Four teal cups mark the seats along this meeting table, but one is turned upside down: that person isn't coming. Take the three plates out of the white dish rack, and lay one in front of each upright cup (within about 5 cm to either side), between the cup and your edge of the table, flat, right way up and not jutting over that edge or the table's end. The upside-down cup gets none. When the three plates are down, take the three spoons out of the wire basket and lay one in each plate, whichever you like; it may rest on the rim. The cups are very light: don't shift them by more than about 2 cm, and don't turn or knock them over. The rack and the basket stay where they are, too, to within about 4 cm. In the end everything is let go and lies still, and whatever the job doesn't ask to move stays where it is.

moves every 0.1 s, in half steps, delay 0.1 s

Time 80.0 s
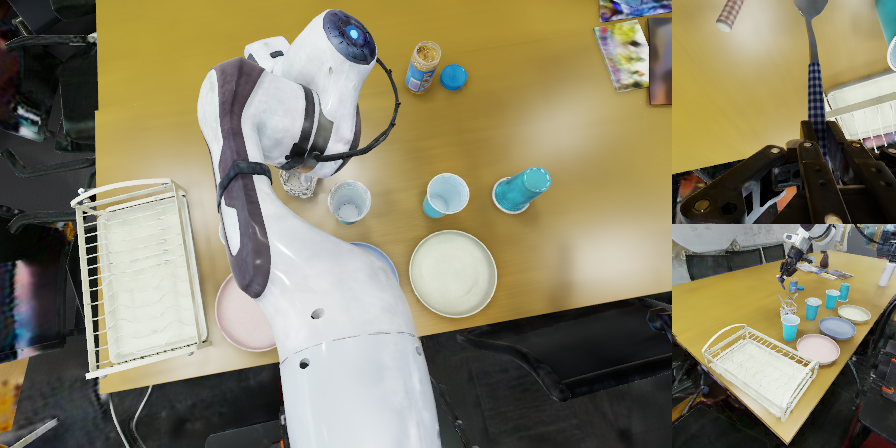C578 R457653322448585509479497402014e504576198

R534486444499502492490
R541480429497504486490
R543480417493508475490
R546482412490512465490
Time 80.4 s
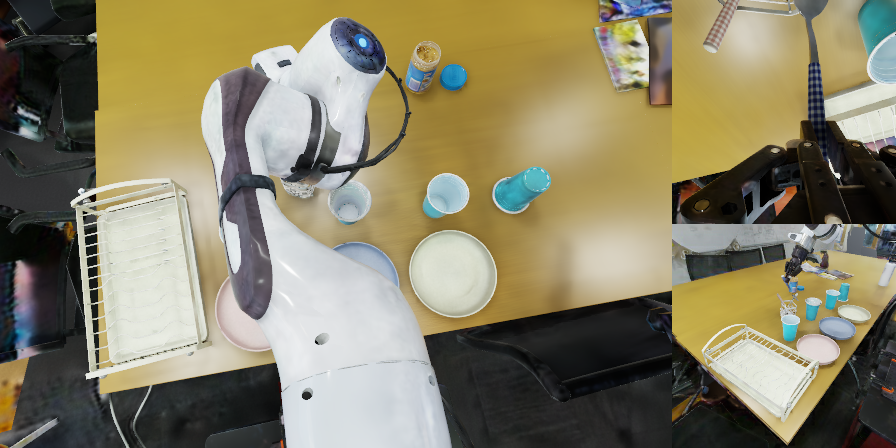C578 R463651314453588507477496403014e504570193

R545490410489516462490
R543496411488516460490
R541510412486516458490
R542522414486518458490
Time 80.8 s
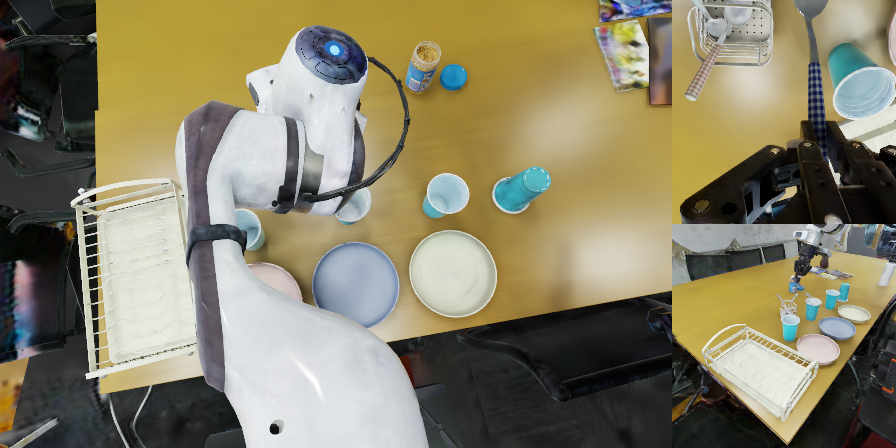C578 R471650302472596504469495405014e502563184

R540536419486518458490
R537546424486518460490
R535554429486518460490
R531558436486516460490
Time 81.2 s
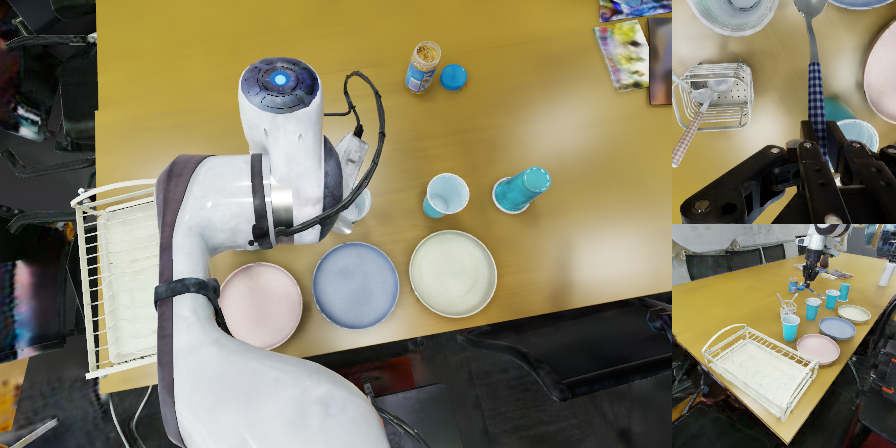C578 R477657290494600498460496408014e499559178

R527562444486516460490
R525566449484516461490
R522568452486516465490
R521572457487514469490
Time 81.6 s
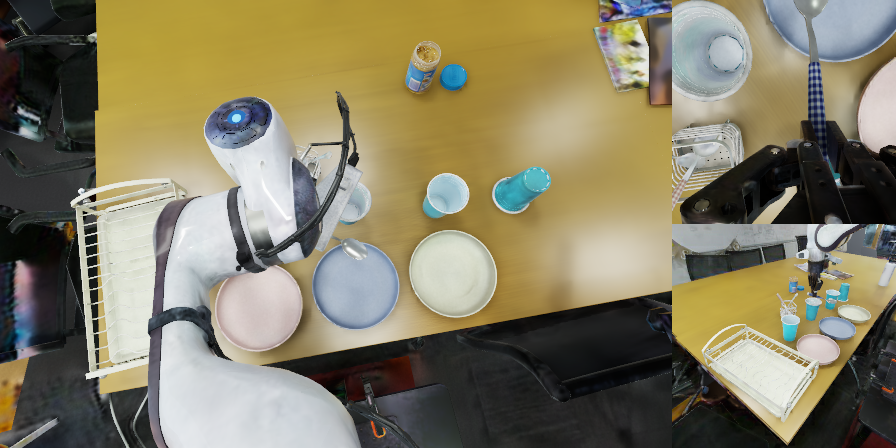C578 R483666281513599491453499412014e497558177

R519576464491510480490
R519578464494506487490
R519580468497504492490
R518582473
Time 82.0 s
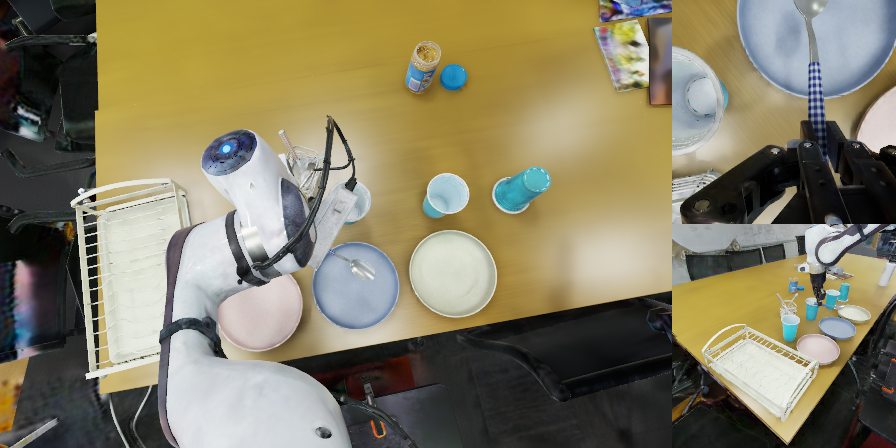C578 R487677273521597486450498414014e496559178

R515582476
R513580476
R511574482
R508570487
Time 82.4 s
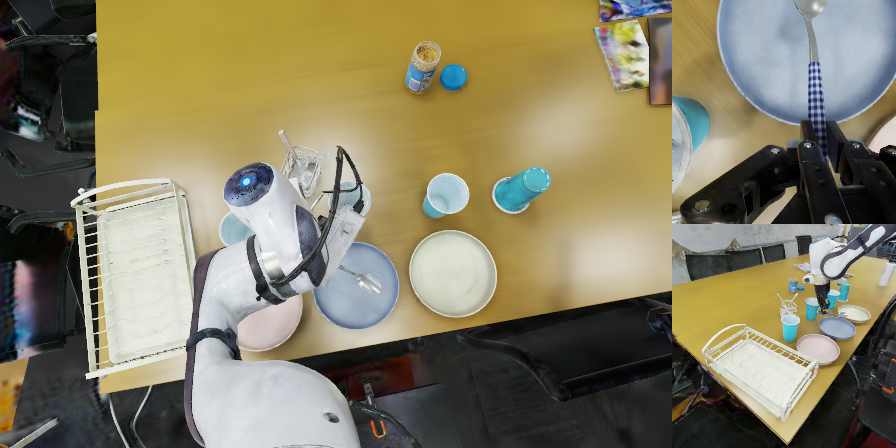C578 R490688267522596485449498414014e496559179

R504562494
R504558499
R501552504
R500548506
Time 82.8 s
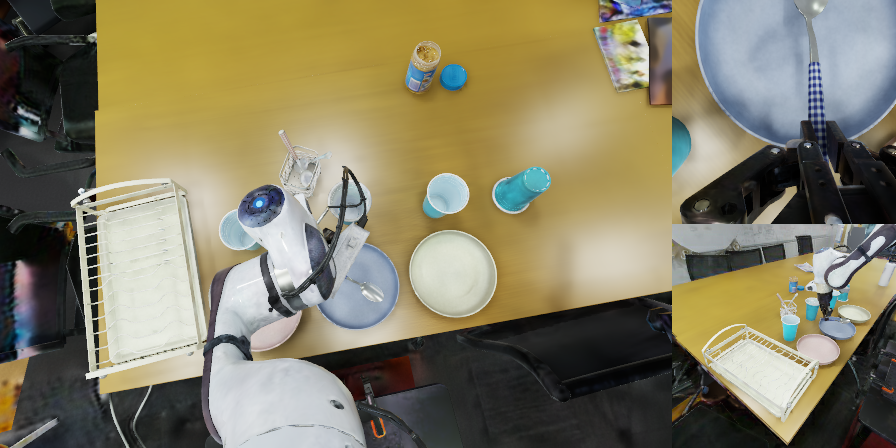C578 R492696263522596485450499414014e496560180

R498544511
R496540514
R496530518
R494528519
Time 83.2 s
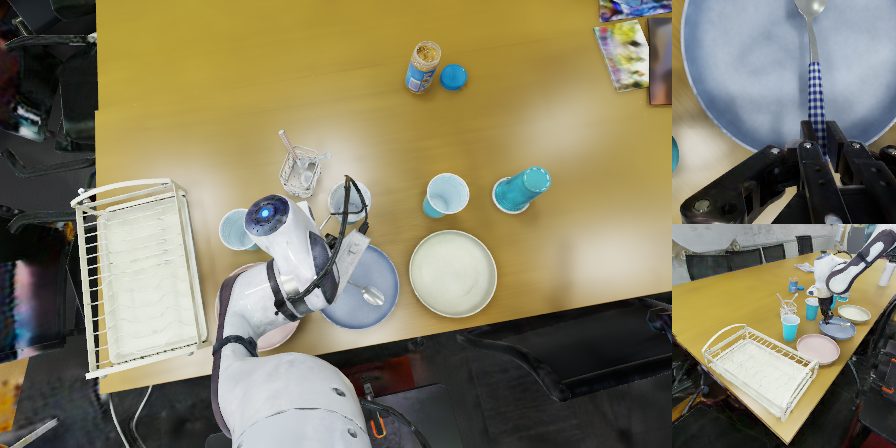C578 R493700262522596485450499414014e497561182

R495528521
R493524522
R495526521
R495526521
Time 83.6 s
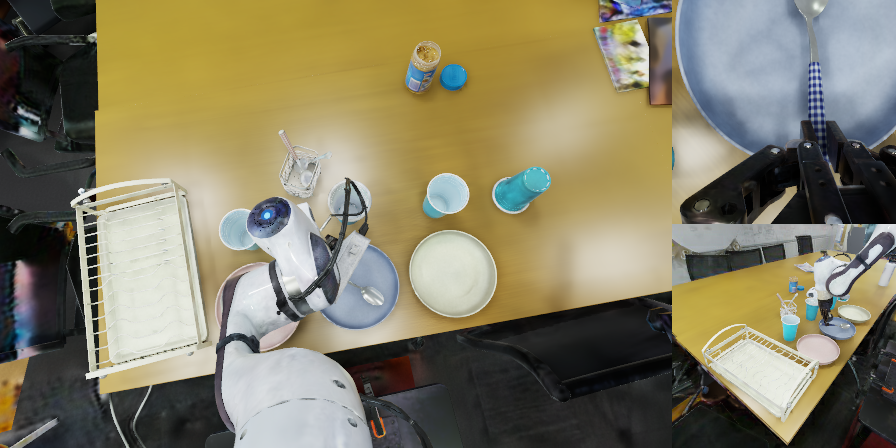C578 R493703262522596485450499414014e497562183

R495526521
R493526522
R493522522
R493518522
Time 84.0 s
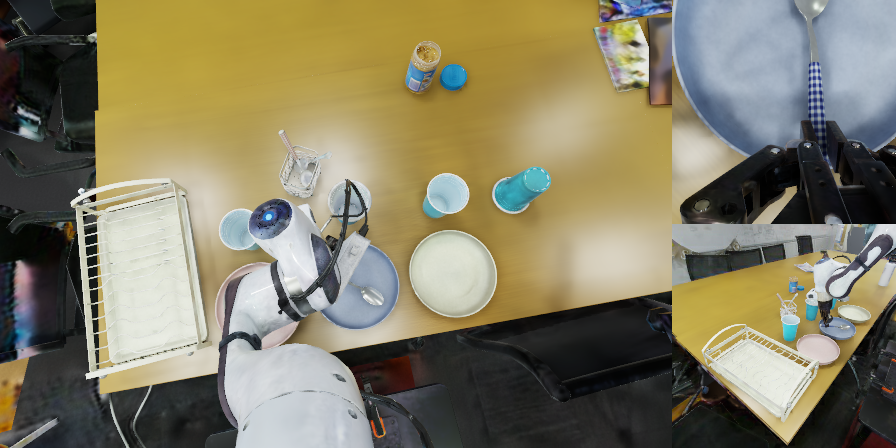C578 R493705262522596485450499414014e497563184

R493514522
R493512522
R495512521
R496508518
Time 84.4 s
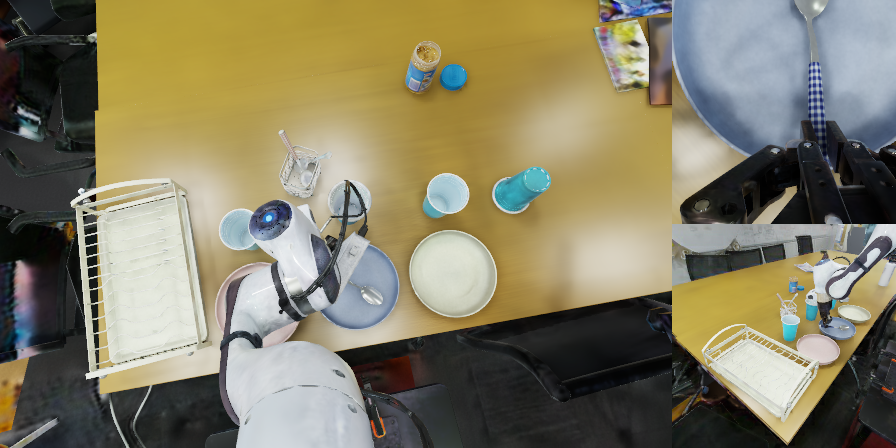C578 R493706263522597486449499414014e496564185

R496506514
R497502510
R497500503
hold
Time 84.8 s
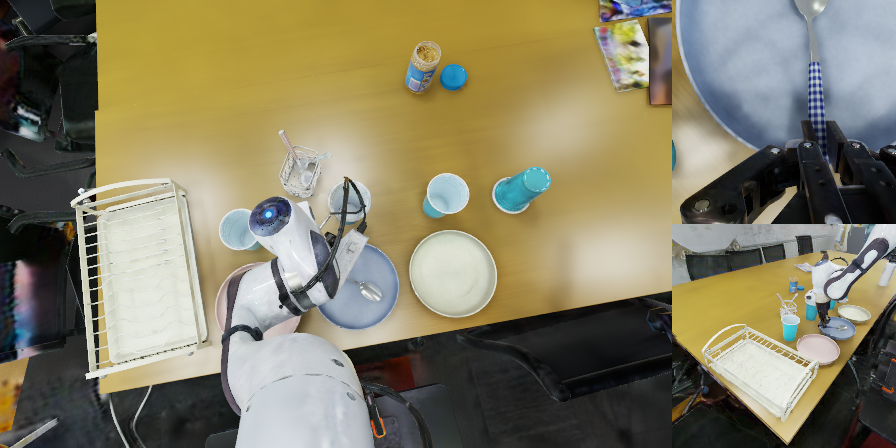C578 R492707265522597487449500414014e496565187

R499498496
R501500496
R501500496
R501500496
R501500496
R501500496
R501500496
R501500496
R501498496498500501518
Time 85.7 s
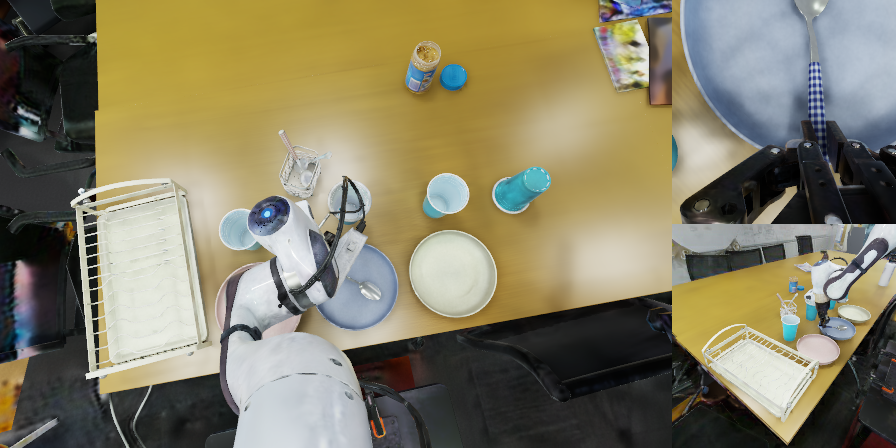C578 R492707265522597487449500414014e496565187

R501498496498500501518
R501496496498500501518
R501496497500500500510
R497478499
